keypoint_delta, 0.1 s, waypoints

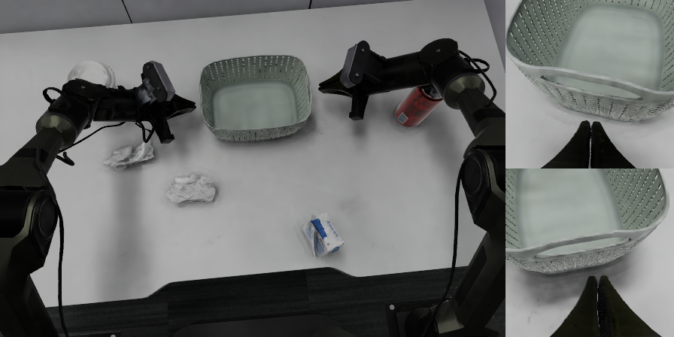R 144 775 377, -75 65 13, 12 -7 99, 0. L -127 794 343, 71 66 25, 31 2 -95, 0. Camera 859, 0 96 26, 100 0 0

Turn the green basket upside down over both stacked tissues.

R500500500500500501500500501 L500493502499498503499498503
